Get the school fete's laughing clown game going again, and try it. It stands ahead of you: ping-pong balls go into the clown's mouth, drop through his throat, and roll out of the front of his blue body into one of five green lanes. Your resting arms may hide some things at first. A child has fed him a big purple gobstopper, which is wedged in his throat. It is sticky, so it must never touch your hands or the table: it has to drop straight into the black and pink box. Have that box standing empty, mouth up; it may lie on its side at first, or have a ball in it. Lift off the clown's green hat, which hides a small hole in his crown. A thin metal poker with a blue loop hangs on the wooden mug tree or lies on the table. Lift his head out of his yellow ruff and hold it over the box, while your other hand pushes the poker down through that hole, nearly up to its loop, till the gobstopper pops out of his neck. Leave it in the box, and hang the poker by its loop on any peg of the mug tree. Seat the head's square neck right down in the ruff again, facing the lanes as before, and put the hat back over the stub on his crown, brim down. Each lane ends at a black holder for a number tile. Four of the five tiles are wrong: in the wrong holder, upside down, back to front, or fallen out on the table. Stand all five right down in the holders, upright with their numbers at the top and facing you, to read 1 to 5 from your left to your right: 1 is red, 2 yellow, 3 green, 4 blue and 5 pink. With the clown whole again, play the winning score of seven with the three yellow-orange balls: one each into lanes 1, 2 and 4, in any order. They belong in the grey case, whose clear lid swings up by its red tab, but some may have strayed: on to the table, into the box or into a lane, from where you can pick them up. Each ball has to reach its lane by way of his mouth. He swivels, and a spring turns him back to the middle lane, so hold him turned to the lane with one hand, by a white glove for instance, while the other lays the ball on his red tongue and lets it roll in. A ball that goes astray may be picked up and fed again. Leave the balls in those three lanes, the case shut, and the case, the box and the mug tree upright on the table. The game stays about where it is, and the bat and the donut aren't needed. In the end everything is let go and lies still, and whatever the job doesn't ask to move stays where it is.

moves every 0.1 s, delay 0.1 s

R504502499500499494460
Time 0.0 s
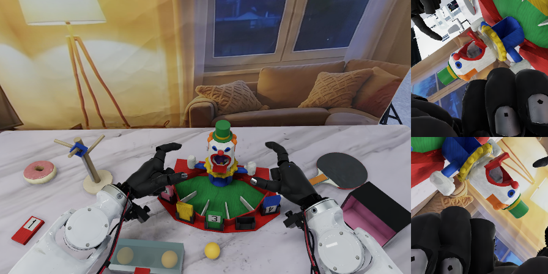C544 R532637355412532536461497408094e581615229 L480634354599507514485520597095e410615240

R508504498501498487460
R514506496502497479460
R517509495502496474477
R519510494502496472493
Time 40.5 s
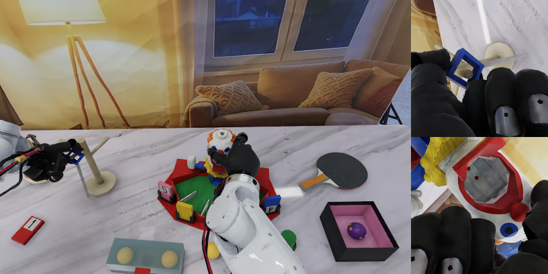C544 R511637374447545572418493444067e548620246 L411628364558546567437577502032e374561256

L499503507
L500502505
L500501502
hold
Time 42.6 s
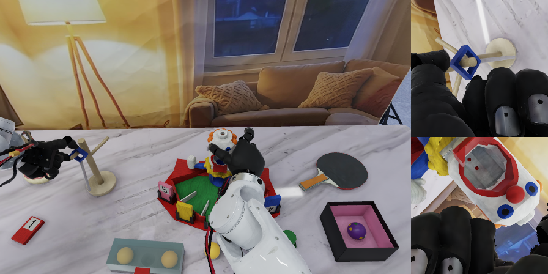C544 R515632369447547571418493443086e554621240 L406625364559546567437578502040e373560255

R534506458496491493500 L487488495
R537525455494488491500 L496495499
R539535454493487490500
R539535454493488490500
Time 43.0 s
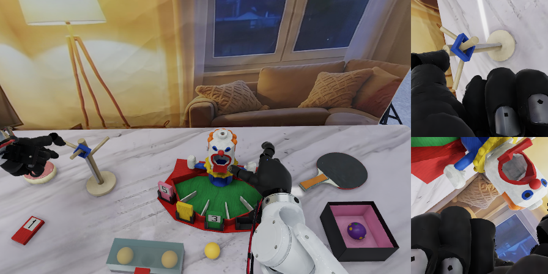C544 R529638353442557559428498431086e574617227 L402623363558546567437577502040e372558252

R539535454493488489500
R539536454493487489500
R538535455492487490500
R538534456492488490500
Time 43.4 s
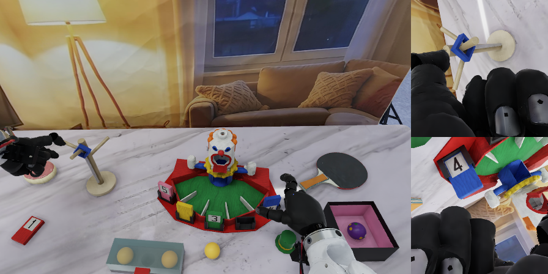C544 R544651335442570542441500419086e592606215 L402622363558546567437577502040e372558252

R530527466494491492500
R523522474496494494500
R512512486498497497500
R505506494
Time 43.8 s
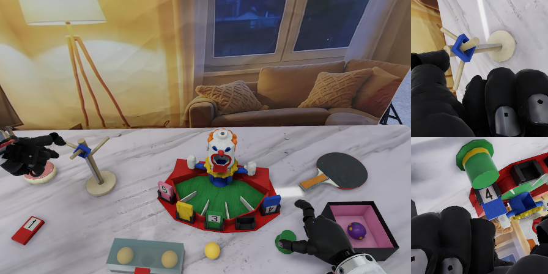C544 R553659325444577533450500413086e601598211 L403622363558546567437577502040e372558252

hold
hold
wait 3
R498508502500500500471
R496517503500500500471
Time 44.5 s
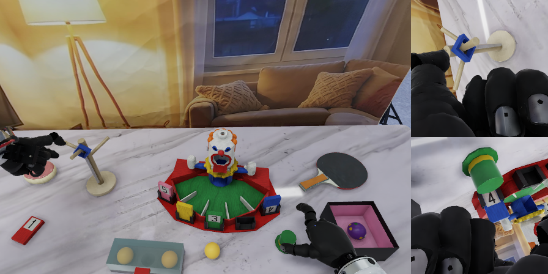C544 R553660324445577532450501413071e600598211 L403622363558546567437577502040e372558252

R493523505500500500489
R492523506
R494519505
R495515504
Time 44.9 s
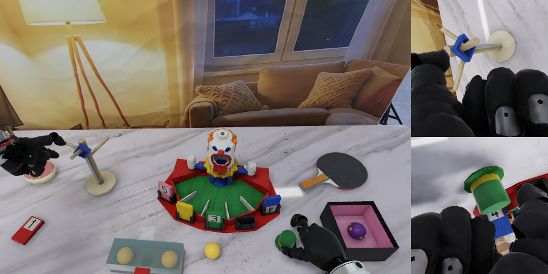C544 R551669326445577532450501413057e597602213 L403622363558546567437577502040e372558252

R497508503
R498503502
hold
hold
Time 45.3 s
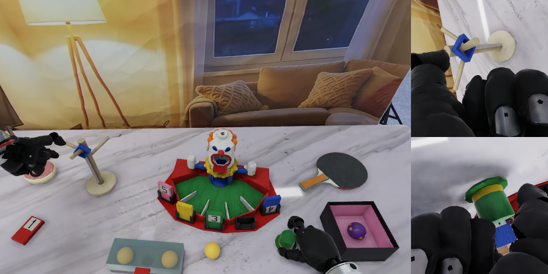C544 R551672326445577532450501413057e595604214 L403622363558546567437577502040e372558252

hold
R499499501500500501469
R499499500500500501469
R500500500500500500491
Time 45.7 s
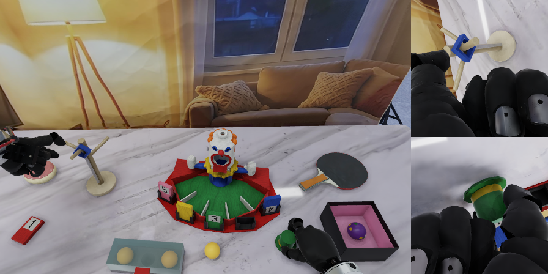C544 R550671326444577532450500413035e595604214 L403622363558546567437577502040e372558252

hold
hold
hold
R500500500500500500506
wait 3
R500488500
R500477501
R496460510
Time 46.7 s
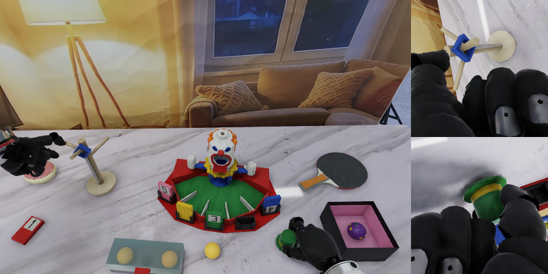C544 R550667327445577532450500413035e597603214 L403622363558546567437577502040e372558252

R492450517
R489441524
R488438527
R488437529
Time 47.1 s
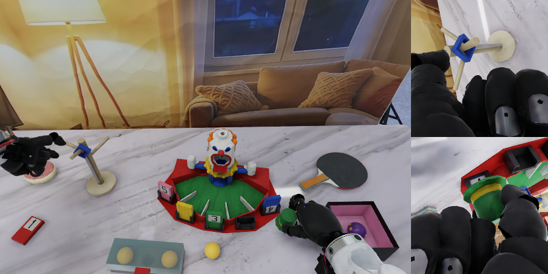C544 R547648334445577531450499414035e600600218 L403622363558546567437577502040e372558252

R488437529
R488437529
R487436529
R483440533
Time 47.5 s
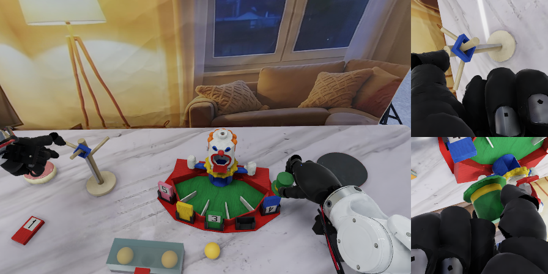C544 R543625345445577531450499414035e600601230 L403622363558546567437577502040e372558252

R479444537
R469463544
R463480549
R457493549
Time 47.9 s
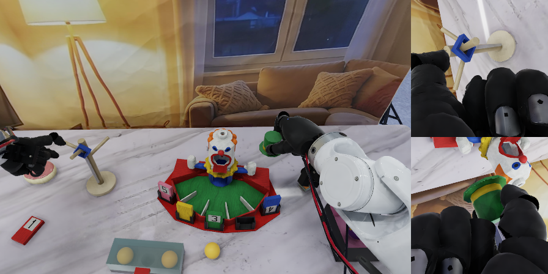C544 R532611362445577532450500414035e594603249 L403622363558546567437577502040e372558252

R457495549
R452498536
R449499523
R463508509
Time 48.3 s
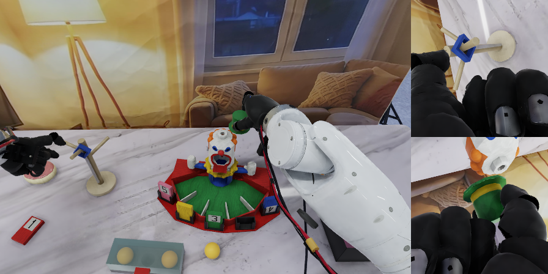C544 R514610377445577532450500414035e580605265 L403622363558546567437577502040e372558252

R481515503
R495514500
R497507499
R500501500
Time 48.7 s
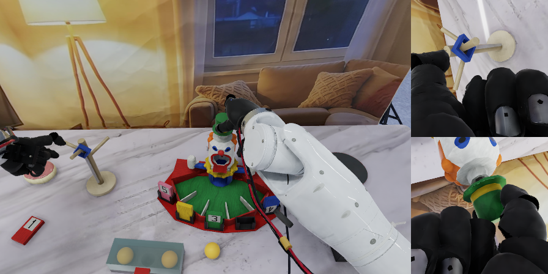C544 R509614377444577532450500413035e575606268 L403622363558546567437577502041e372558252

hold
hold
R500503500
R501506500500500501500
R501509500
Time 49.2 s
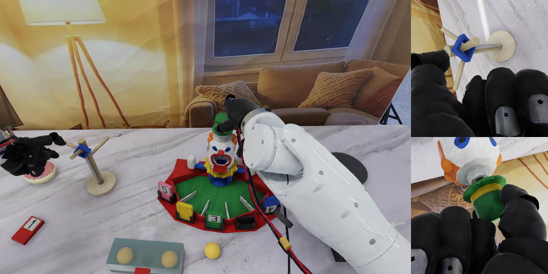C544 R509614378444576533450501413035e575606268 L403622363558546567437577502041e372558252

R501508500499500502500
R500507499
R501508500
R500509499
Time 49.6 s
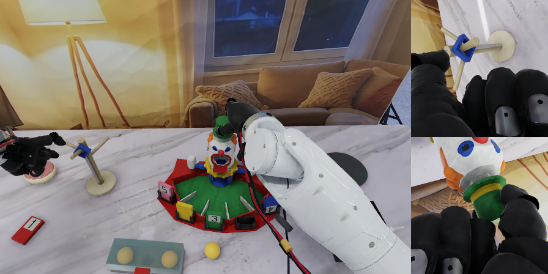C544 R509617378443576532450499413035e574607266 L403622363558546567437577502041e372558252

R500509499
R500509499
R500507500
R500504500
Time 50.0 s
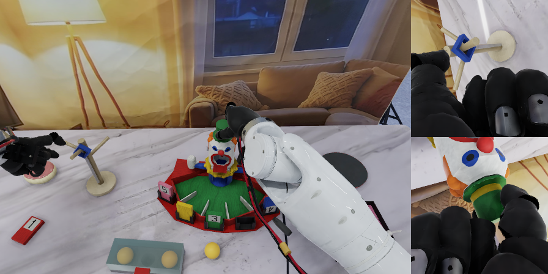C544 R509620378443575532450500413035e574608266 L403622363558546567437577502041e372558252

R500502499
R500502499
R500502499
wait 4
R500501500500500500526
R500501500500500500526
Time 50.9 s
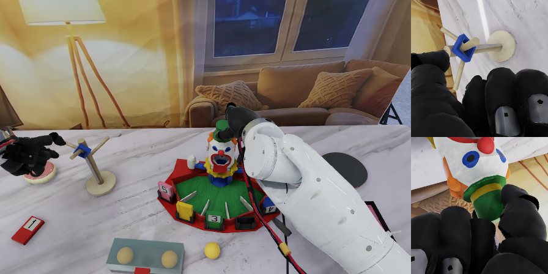C544 R509620378443575532450499413041e574608265 L403622363558546567437577502041e372558252

R500500500500500499511
R500498501
R500497501
R500497501
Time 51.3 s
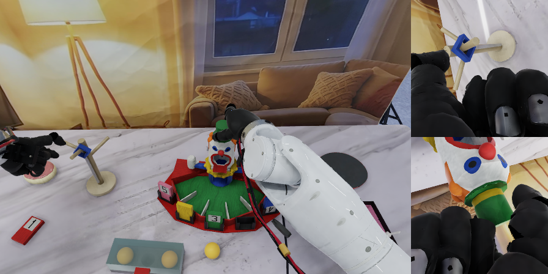C544 R509621377443576532450499413052e574608265 L403622363558546567437577502041e372558252

R500498501
R504487499
R507476496
R520485488501493499500
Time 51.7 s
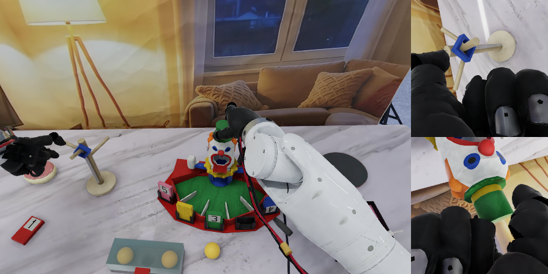C544 R510617377443576531450499413052e578607264 L403622363558546567437577502041e372558252

R530501479500485497500
R541530474499482493500
R540543472499479493500
R541553470498478493500
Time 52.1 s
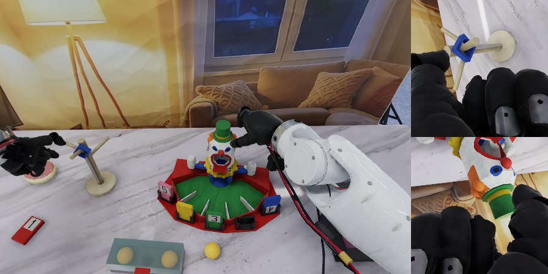C544 R522623367441579516477502403052e591603257 L403622363558546567437577502041e372558252

R543553472498479492500
R542551473497480493500
R540549474498480493500
R532540480498485494500
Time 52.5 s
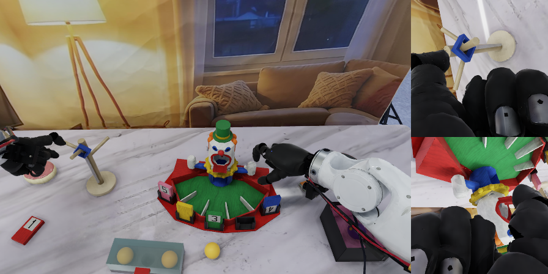C544 R537642355447585497510502401052e600598251 L403622363558546567437577502041e372558252

R524530485498489496500
R512513494499494498500
R506505499
hold
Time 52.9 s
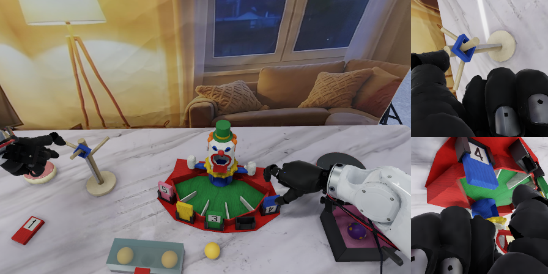C544 R543650351451587490520500402052e602596251 L403622363558546567437577502041e372558252

hold
hold
R499509500500500500474
R498517500500500500474
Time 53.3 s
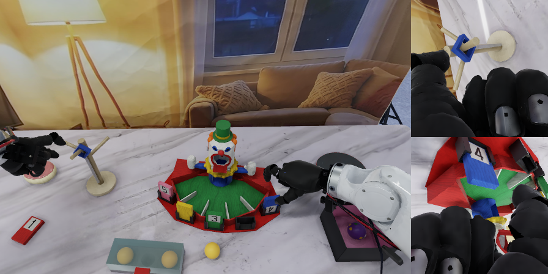C544 R543650352452587490520500402041e601596251 L403622363558546567437577502041e372558252

R496522499500501500491
R496523499
R496521498
R497517497
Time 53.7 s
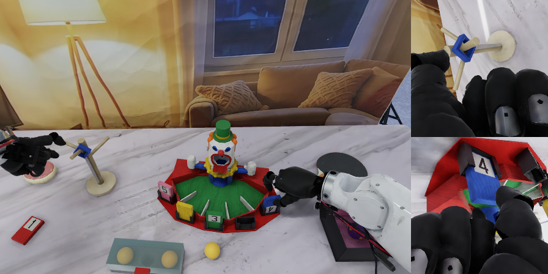C544 R542659352452587491519500402028e598599252 L403622363558546567437577502041e372558252

R498509498
R500504499
R500502499
hold
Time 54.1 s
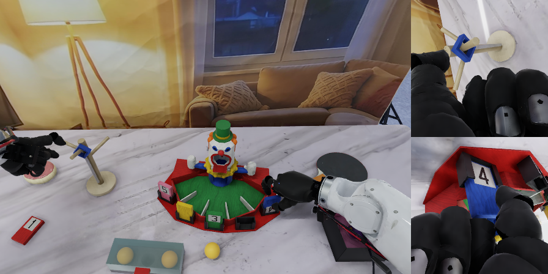C544 R541661351452587491519500402028e597600252 L403622363558546567437577502041e372558252

hold
hold
R499501499499500500473 L509491503504502499485
R500501500499500500473 L518483506509505497485
L533471509515509495495
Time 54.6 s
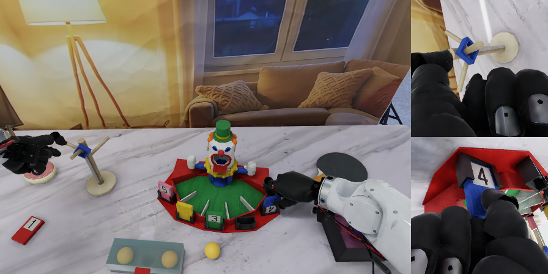C544 R541661351451587490519500402007e597600252 L406619365562540568439578509028e372558251

L542463511520511494500
R500490500 L551471502523514493500
R500480500 L553482493524515492500
R498469500501500502497 L554498482523515492500
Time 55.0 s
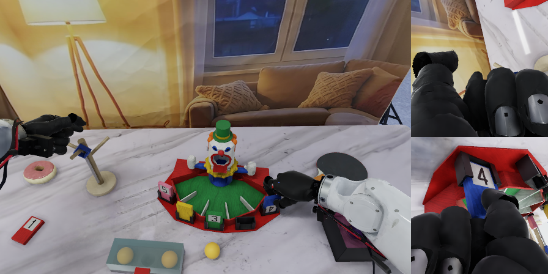C544 R541657351452587489519499402007e598599252 L426605367577510564452574547028e371559249

R497466499500500503497 L555506477523514492500
R483470495497502514497 L556513472522515492500
R471476493495505523497 L557516471522515492500
R466484489493506527497 L550528468521513492500
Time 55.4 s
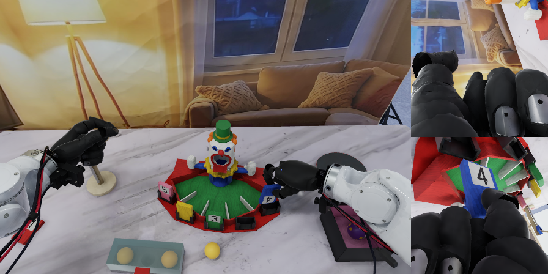C544 R535646350436576488515498401007e599599249 L449604358588480543473553580028e374566251

R465484489492506528497 L545539464519512493500e519543513
R464484489492506528497 L538548461515510495500e521546509
R464483489492507528497 L533548463513508495500
R464483489492507529497 L525540471509506496500
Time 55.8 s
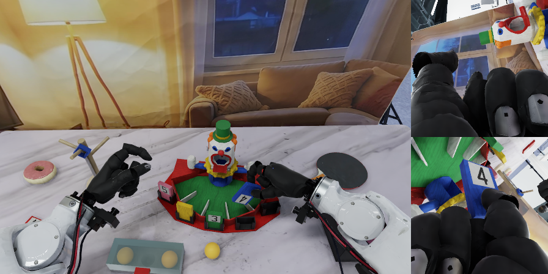C544 R520638346410542489508491401007e593606244 L466618343591463520491530595028e381581256

R464483489492506529497 L519532478506505497500
R463483489492506528497 L508517490503502499500
R464483489493506528497 L501509498
R464483488493506528497 L498503500e500505494
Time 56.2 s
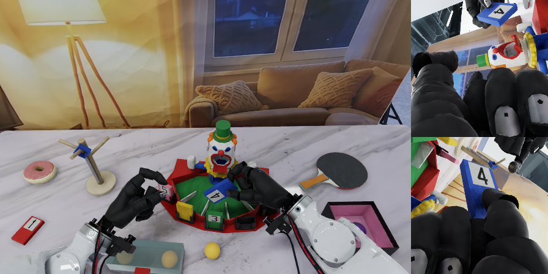C544 R506631342400501496504483402007e583613239 L471626337591460514496525597028e386589257

R465484489492506528497 Le500505493
R472488491493505522497
R478491493495504516497
R490495497498502509497
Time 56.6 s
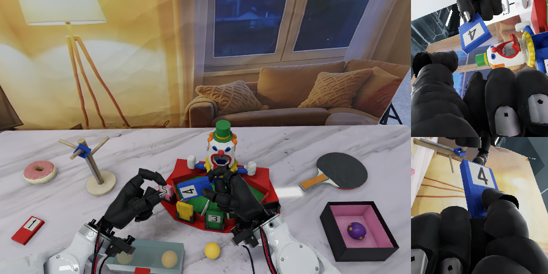C544 R494626339405470505503475403007e572619234 L470627337591460514496525597028e386590256

R496499498499500503497
hold
hold
R501498500
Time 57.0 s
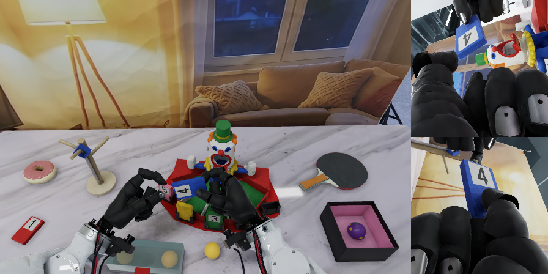C544 R493626338406467505504474404007e570619234 L470626337591460514496525597028e386590256

R501498500
hold
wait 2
L508500501
L516500501501499499500
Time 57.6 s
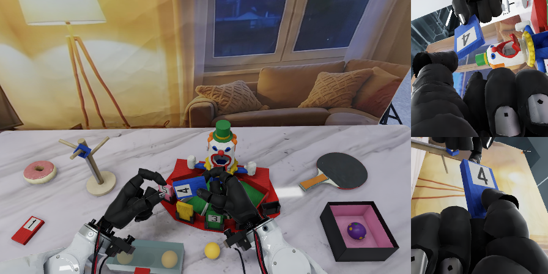C544 R493625338406467505504474404007e570619234 L471627337591461514496525597028e387591256

L522498500
L523499500500499499500
L518498501
L515498500e508510498
